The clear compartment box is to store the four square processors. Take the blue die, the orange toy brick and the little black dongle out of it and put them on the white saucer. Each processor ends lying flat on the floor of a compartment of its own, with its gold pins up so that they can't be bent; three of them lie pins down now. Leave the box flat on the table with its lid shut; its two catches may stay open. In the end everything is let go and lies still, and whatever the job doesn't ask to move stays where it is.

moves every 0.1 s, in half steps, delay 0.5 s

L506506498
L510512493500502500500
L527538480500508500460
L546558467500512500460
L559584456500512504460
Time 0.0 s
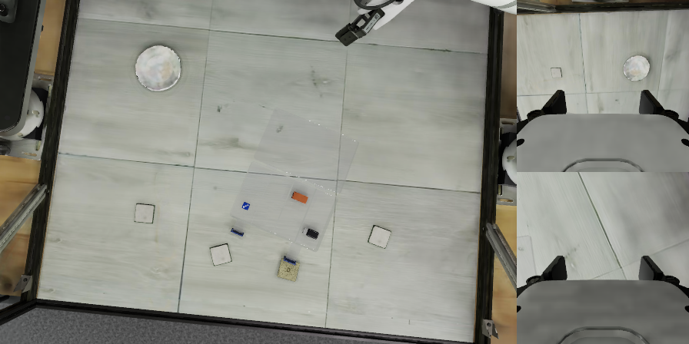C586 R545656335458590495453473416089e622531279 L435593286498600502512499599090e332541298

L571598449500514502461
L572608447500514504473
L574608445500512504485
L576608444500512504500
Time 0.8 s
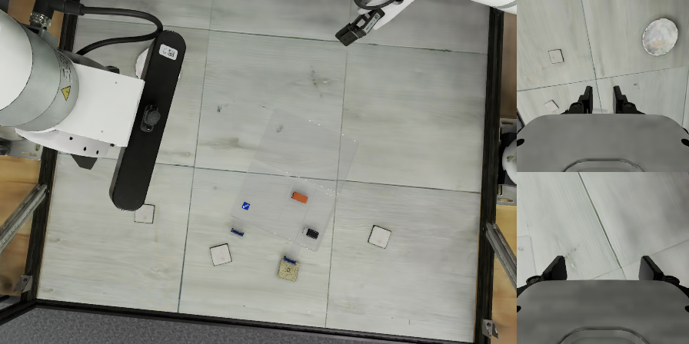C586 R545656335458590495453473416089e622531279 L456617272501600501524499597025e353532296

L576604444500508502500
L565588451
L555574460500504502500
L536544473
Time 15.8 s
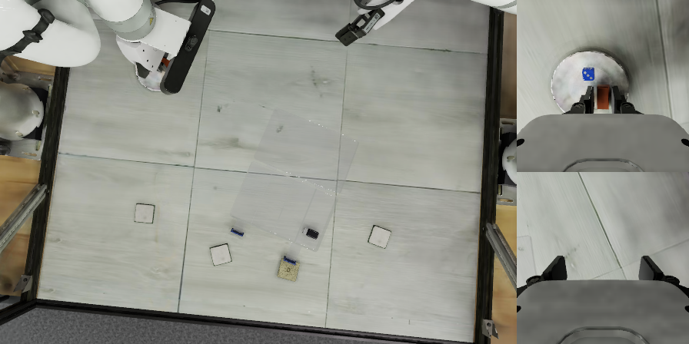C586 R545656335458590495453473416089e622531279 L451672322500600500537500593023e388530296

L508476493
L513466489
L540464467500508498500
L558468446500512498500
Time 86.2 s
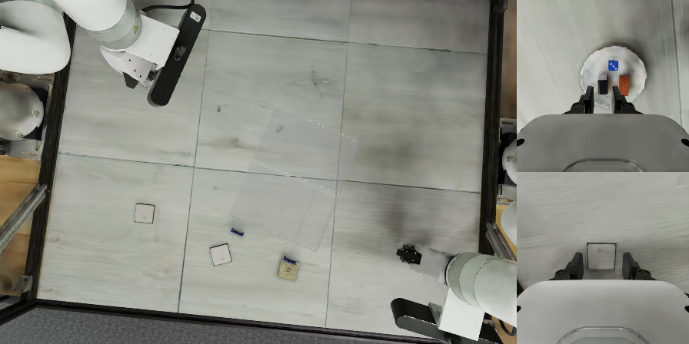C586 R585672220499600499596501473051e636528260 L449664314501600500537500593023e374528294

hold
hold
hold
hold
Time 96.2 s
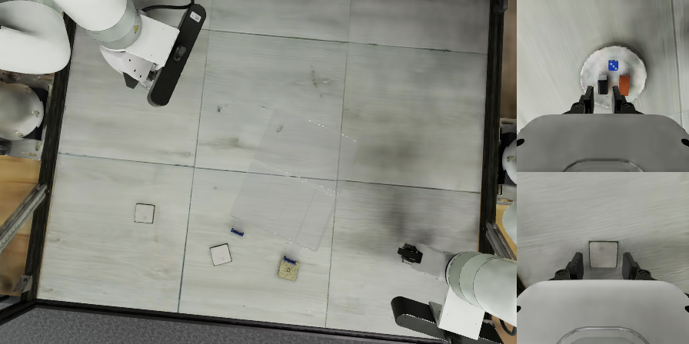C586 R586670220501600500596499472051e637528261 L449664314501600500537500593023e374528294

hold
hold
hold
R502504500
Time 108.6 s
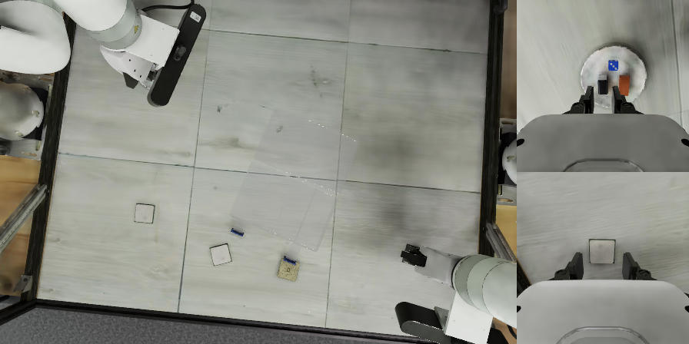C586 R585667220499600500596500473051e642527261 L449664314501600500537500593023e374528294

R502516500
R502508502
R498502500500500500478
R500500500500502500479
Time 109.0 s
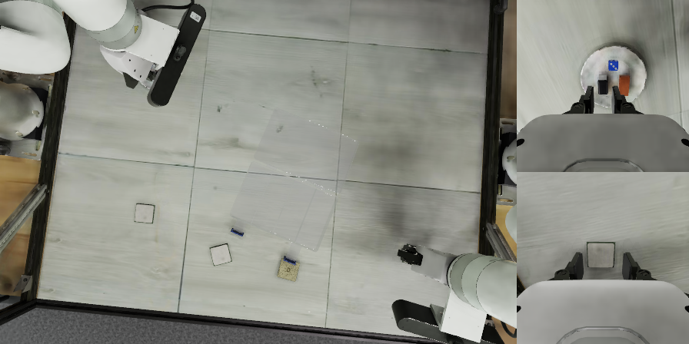C586 R584671220499600500596501473051e638528261 L449664314501600500537500593023e374528294

R500500500500502500485
hold
hold
hold
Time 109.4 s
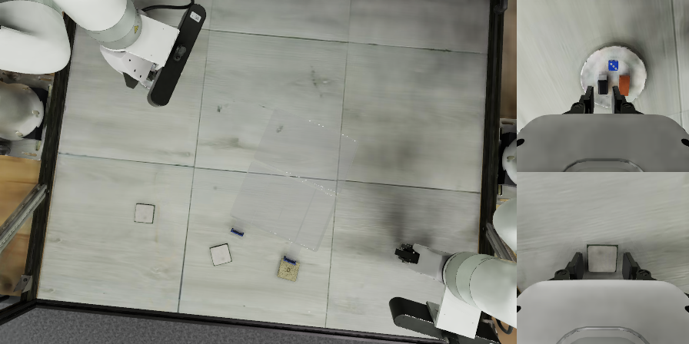C586 R585674220500600500596500473048e633528260 L449664314501600500537500593023e374528294

hold
hold
hold
hold
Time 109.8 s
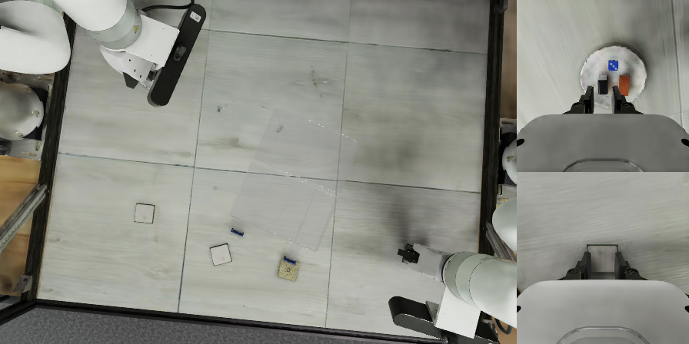C586 R585674220500600500596500472031e633528260 L449664314501600500537500593023e374528294

hold
R500500500500500500521
R500500500500500500521
R500500500500500500515
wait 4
R500496500
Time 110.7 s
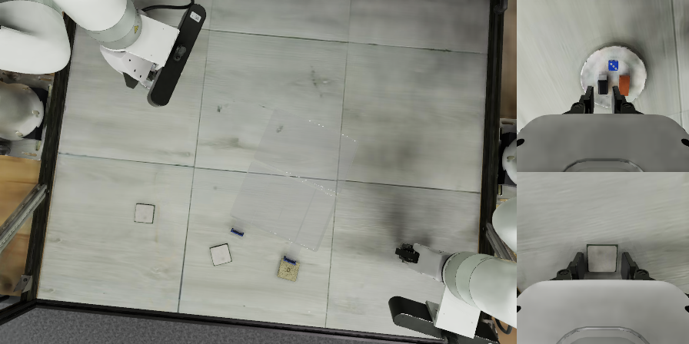C586 R585674220500600500596500472049e633528260 L449664314501600500537500593023e374528294

R500490500
R498474498
R498462498
R496466496
R496476498
R498492500
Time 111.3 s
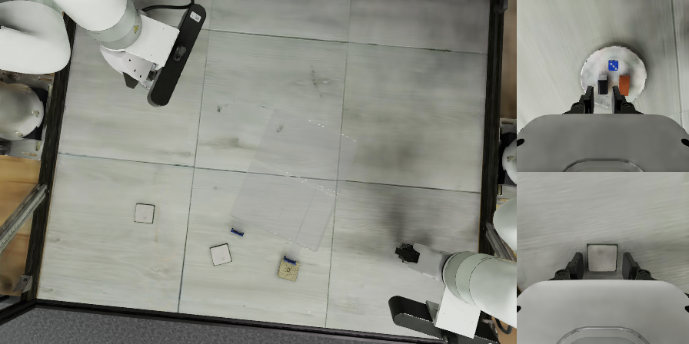C586 R585673220500600500596500472051e634528260 L449664314501600500537500593023e374528294

R498502500
R500504500
hold
hold
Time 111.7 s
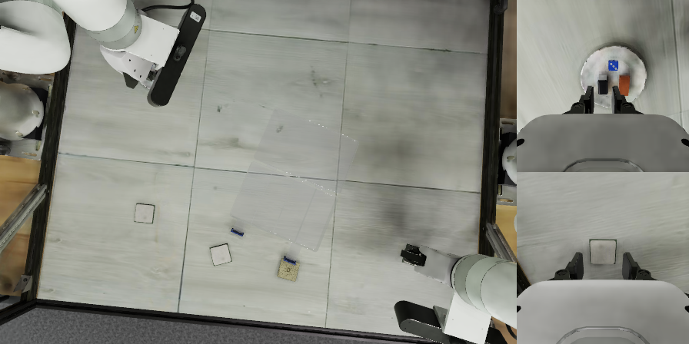C586 R585667220500600500596500472051e642527261 L449664314501600500537500593023e374528294

hold
R500504500
R500506500
R500518500
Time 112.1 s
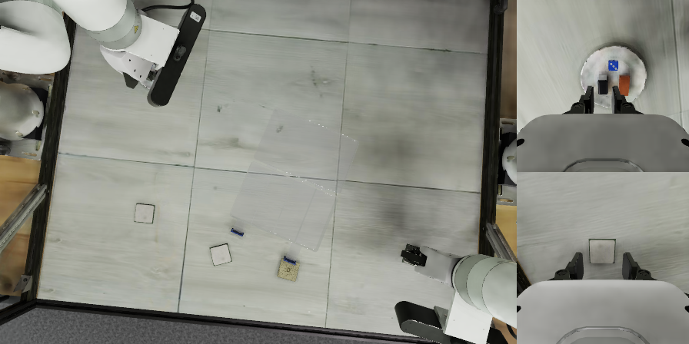C586 R585667220500600500596500472051e642527261 L449664314501600500537500593023e374528294

R500526500
R504528502
R504524502
R504516502
R502508502
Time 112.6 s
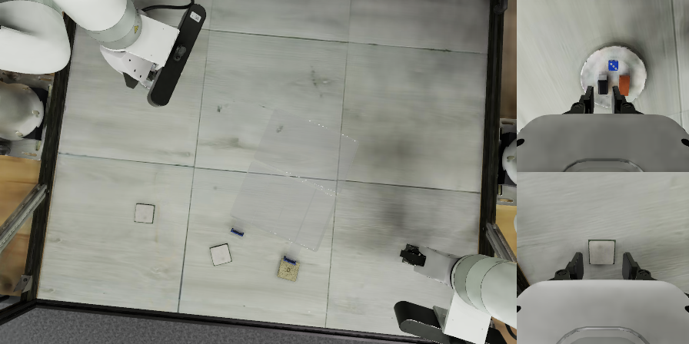C586 R584668220499600500596501472051e641527261 L449664314501600500537500593023e374528294

R500504500500500500479
R500502500500500500479
R500500500500500498485
hold
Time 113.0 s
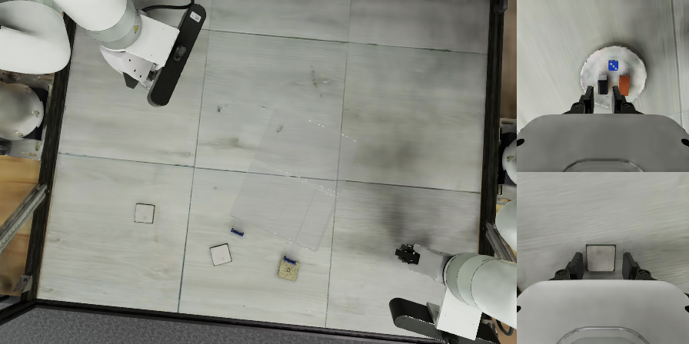C586 R585673220499600500596501472051e634528260 L449664314501600500537500593023e374528294

hold
hold
hold
hold
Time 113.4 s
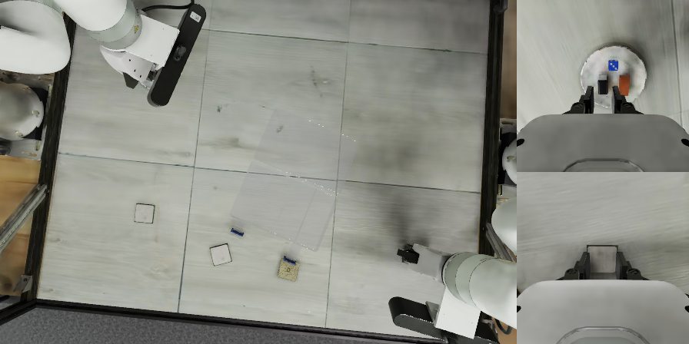C586 R585674220500600500596500473032e632528260 L449664314501600500537500593023e374528294

hold
hold
hold
R500500500500500500521
R500500500500500500521
R500500500500500500515
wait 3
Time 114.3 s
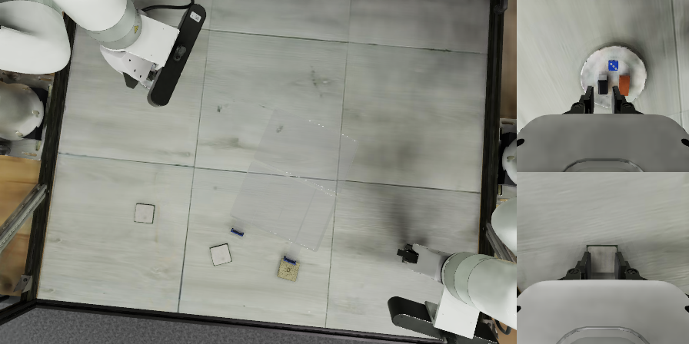C586 R585674220500600500596500473034e632528260 L449664314501600500537500593023e374528294

hold
R500496500
R500490500
R500474500
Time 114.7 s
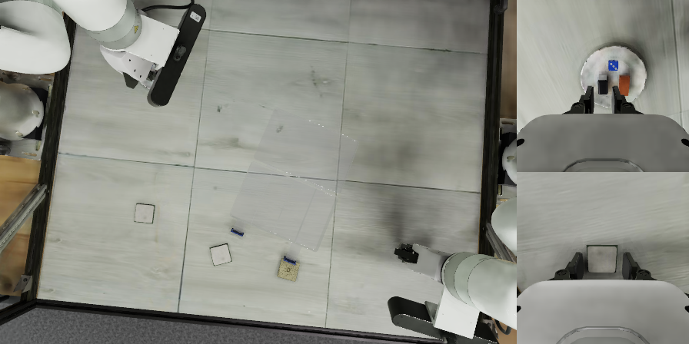C586 R585674220500600500596500473051e633528260 L449664314501600500537500593023e374528294

R500462498
R496466496
R494476496
R498492500
R498502500
R500504500
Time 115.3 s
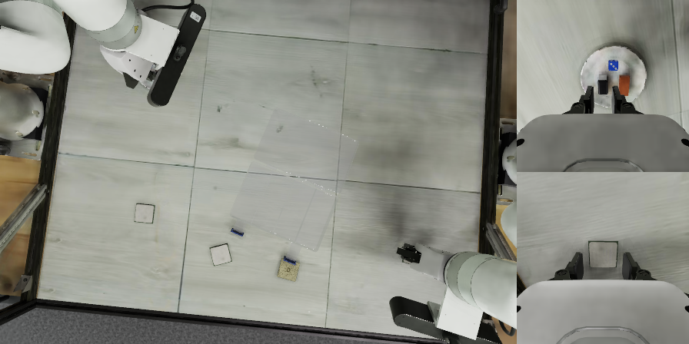C586 R585670220501600500596499472051e637528260 L449664314501600500537500593023e374528294

hold
hold
hold
hold
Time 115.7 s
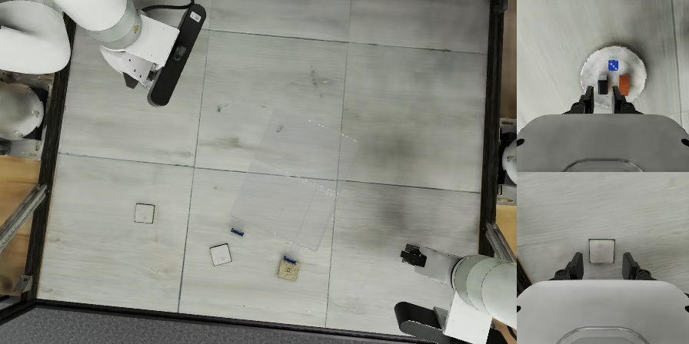C586 R585667220500600500596500473051e643527261 L449664314501600500537500593023e374528294

R502504500
R502506500
R502518502
R500528500
R504530502
R504524502
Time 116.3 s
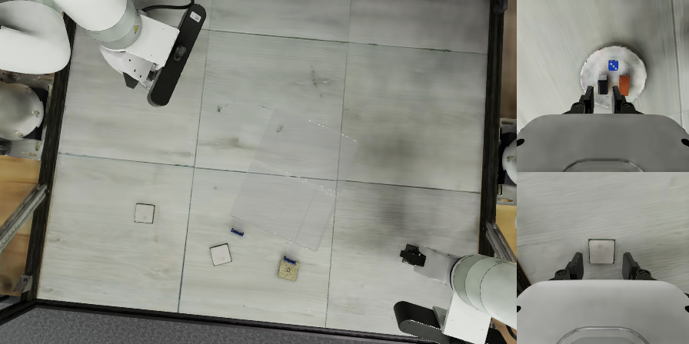C586 R585667220500600500596500472051e642527261 L449664314501600500537500593023e374528294

R502514502
R502508502
R500502500500500500479
R500502500500500500479
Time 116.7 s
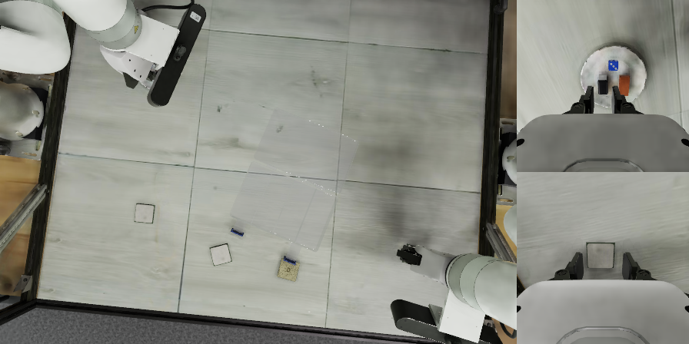C586 R584671220500600500596500473051e637528260 L449664314501600500537500593023e374528294

R500500500500500500485
hold
hold
hold
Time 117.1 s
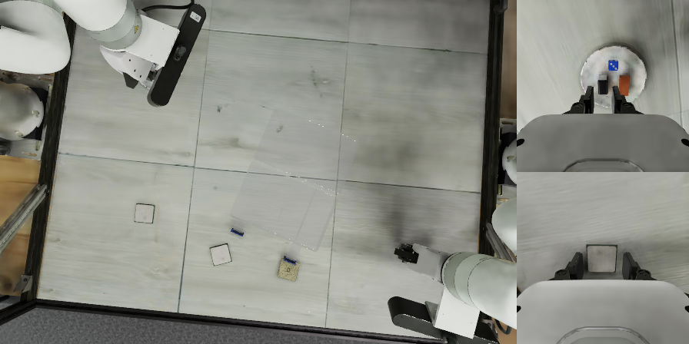C586 R585673220500600500596500473048e633528260 L449664314501600500537500593023e374528294

hold
hold
hold
hold
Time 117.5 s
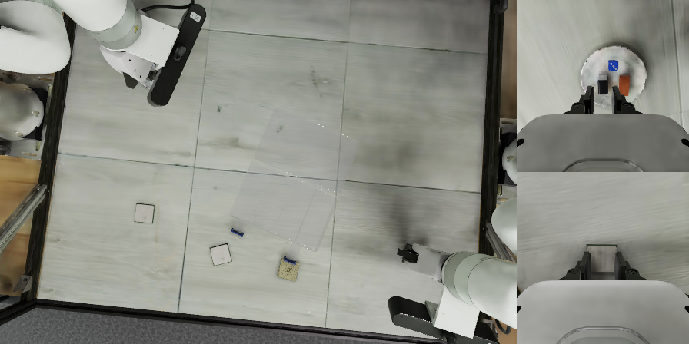C586 R585674220500600500596500473031e632528260 L449664314501600500537500593023e374528294

hold
R500500500500500500521
R500500500500500500521
R500500500500500500515
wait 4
R500496500
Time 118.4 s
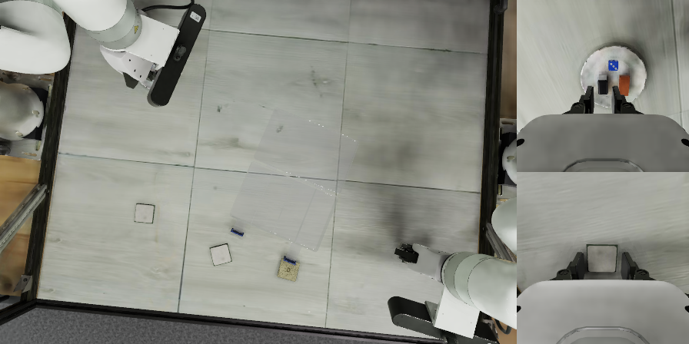C586 R585674220500600500596500473049e633528260 L449664314501600500537500593023e374528294

R500492500
R500476500
R500462500
R496466496
R496476496
R498492500
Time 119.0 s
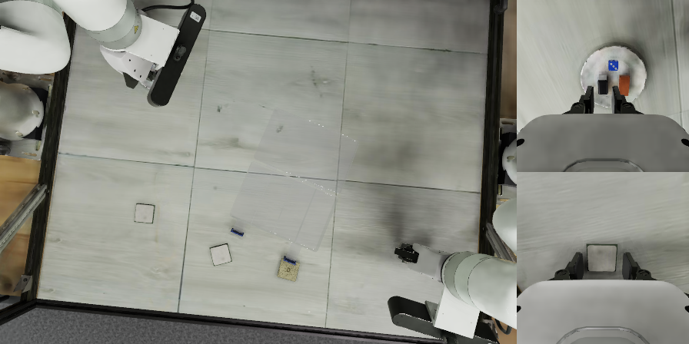C586 R585673220500600500596500472051e634528260 L449664314501600500537500593023e374528294

R498502500
R500506500
R502502502
hold
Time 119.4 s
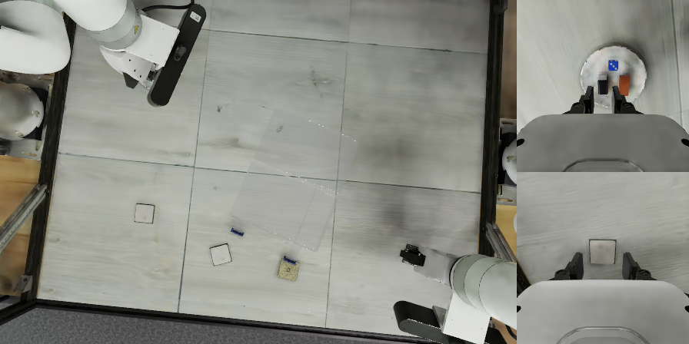C586 R585667220501600500596499473051e642527261 L449664314501600500537500593023e374528294

hold
hold
hold
R500504500
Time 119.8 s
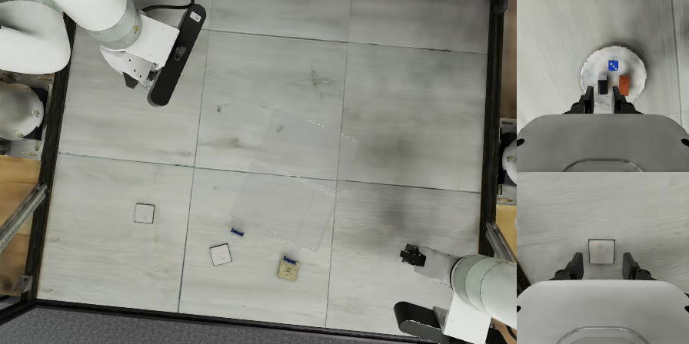C586 R585667220500600500596500473051e642527261 L449664314501600500537500593023e374528294

R500508500
R502518500
R502526500
R504528502
R504526502
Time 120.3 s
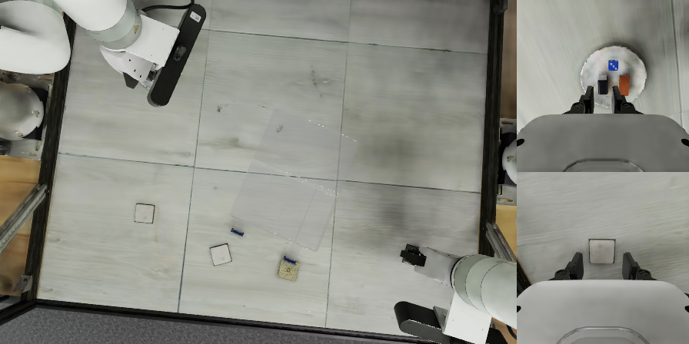C586 R585667220500600500596500473051e642527261 L449664314501600500537500593023e374528294

R502516500
R502508500
R498502500498500500479
R500500500498500500479
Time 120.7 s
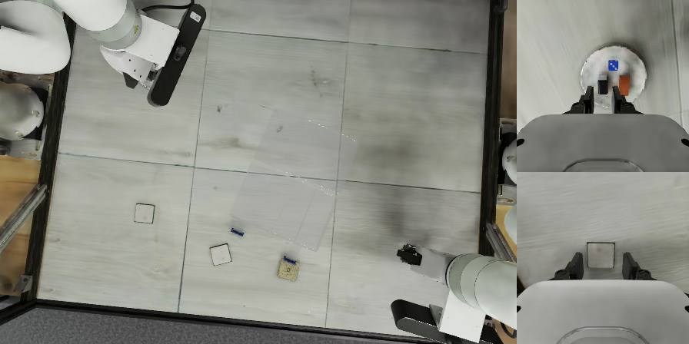C586 R584671220500600500596500473051e637528260 L449664314501600500537500593023e374528294

R500500502500500500485
hold
hold
hold
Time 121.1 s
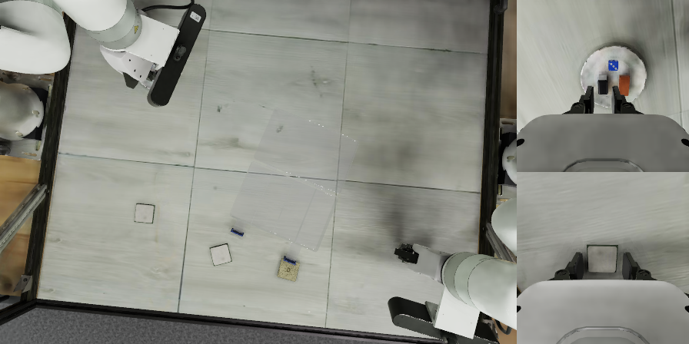C586 R585674220500600500596500473048e632528260 L449664314501600500537500593023e374528294

hold
hold
hold
hold
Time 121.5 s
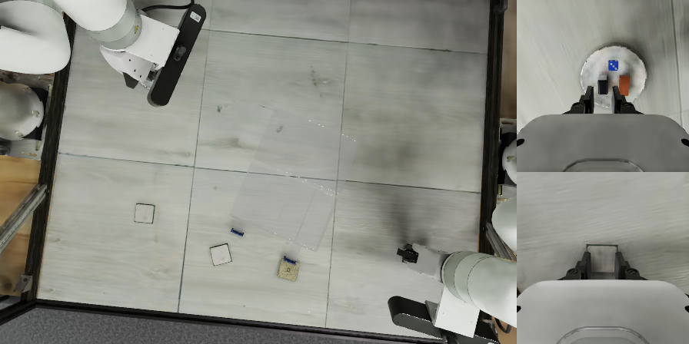C586 R585674220500600499596500473031e632528260 L449664314501600500537500593023e374528294

hold
R500500500500500500521
R500500500500500500521
R500500500500500500515
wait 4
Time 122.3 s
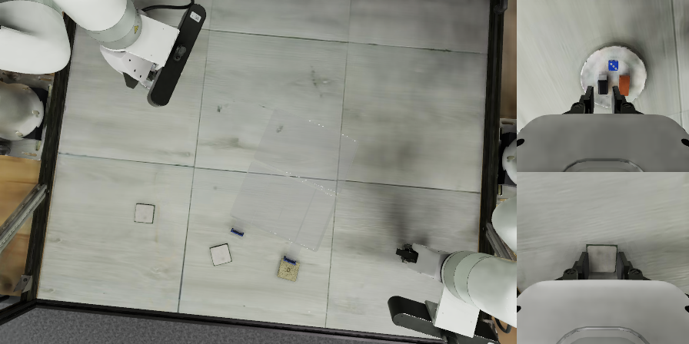C586 R585674220500600499596500473042e632528260 L449664314501600500537500593023e374528294

R500496500
R500490500
R500476498
R500462498
R498466496
R496476496
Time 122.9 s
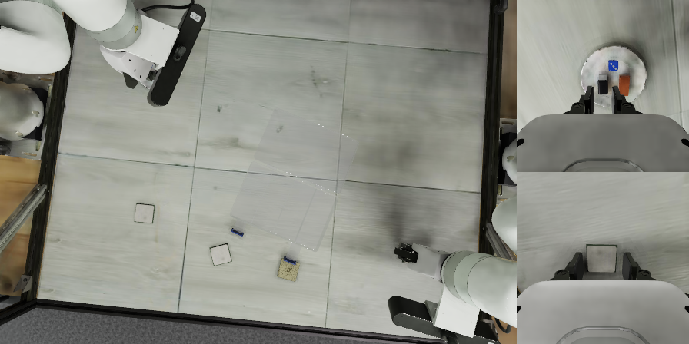C586 R585674220500600499596499473051e633528260 L449664314501600500537500593023e374528294

R498492500
R498502500
R500504500
hold
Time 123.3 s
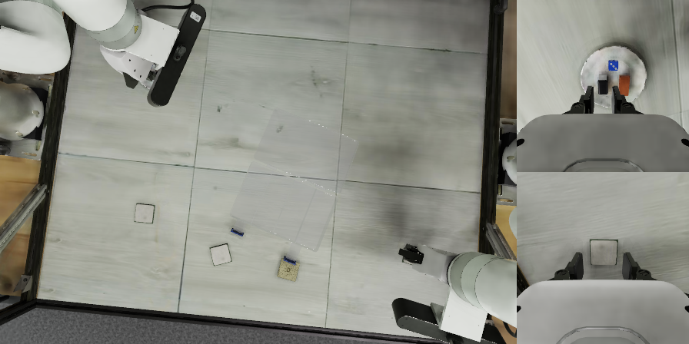C586 R585669220501600500596499473051e640528261 L449664314501600500537500593023e374528294

hold
hold
R502504500
R502508500
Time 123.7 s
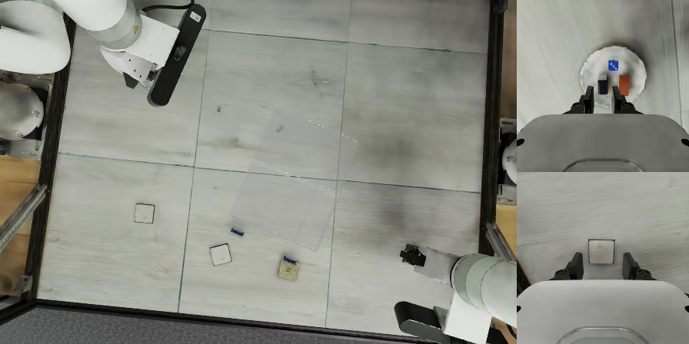C586 R585667220500600499596500473051e643527261 L449664314501600500537500593023e374528294

R502518500
R502526502
R504528502
R504526502
R502516502
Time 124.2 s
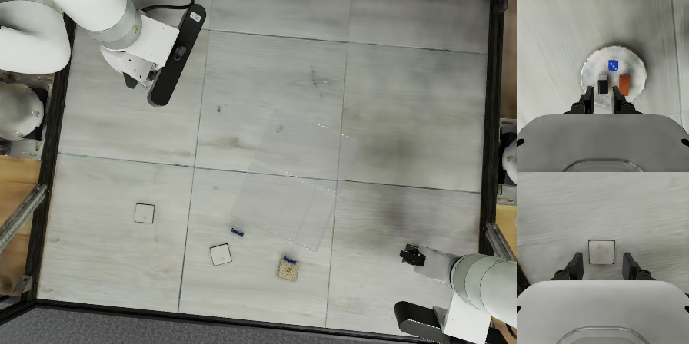C586 R585667220500600499596500473051e642527261 L449664314501600500537500593023e374528294

R502508502
R500502500500502500478
R500502500500502500478
R500500500500500500485
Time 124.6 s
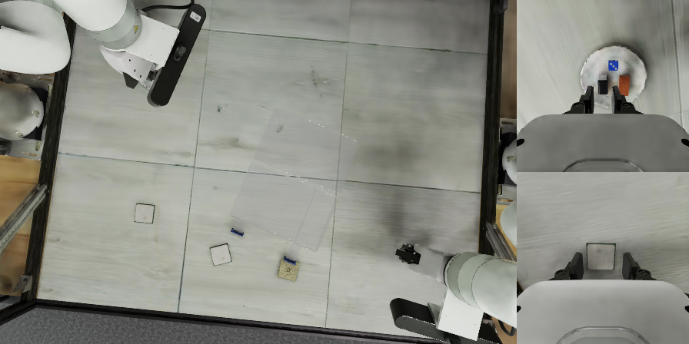C586 R584672220500600499596500473051e636528260 L449664314501600500537500593023e374528294

hold
hold
hold
hold
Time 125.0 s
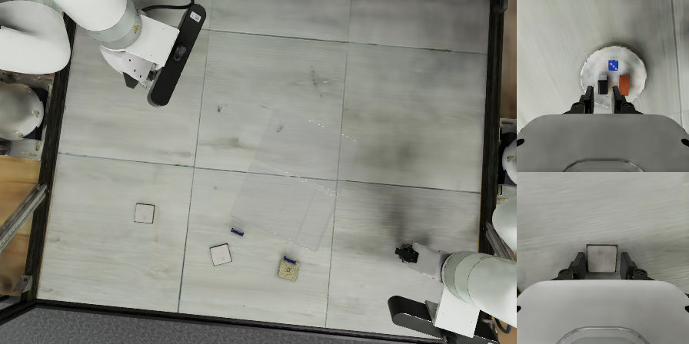C586 R585674220500600499596500473039e633528260 L449664314501600500537500593023e374528294

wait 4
R500500500500500500521
R500500500500500500521
R500500500500500500515
hold
hold
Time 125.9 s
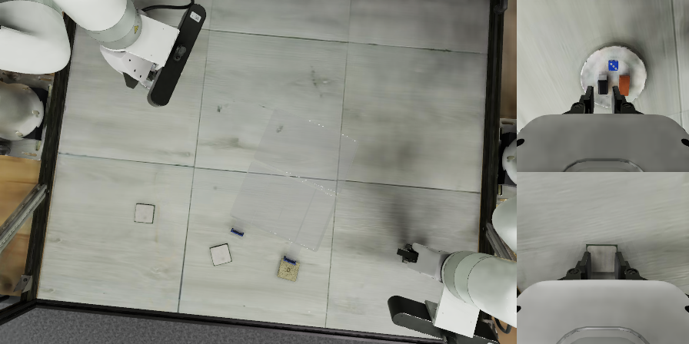C586 R585674220500600499596500473031e633528260 L449664314501600500537500593023e374528294

hold
hold
R500496500
R500492500
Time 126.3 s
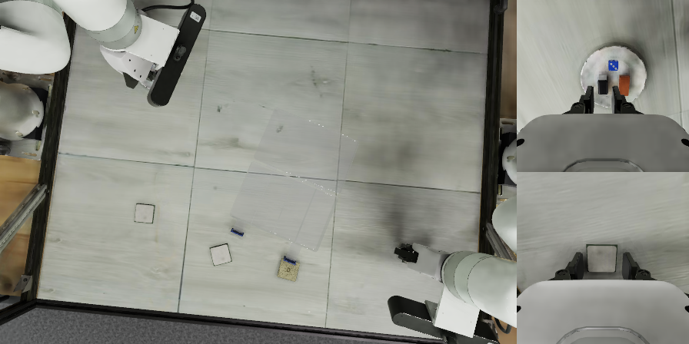C586 R585674220500600499596500473051e633528260 L449664314501600500537500593023e374528294

R500476498
R500462500
R494466496
R494476496
R498492500
R498502500
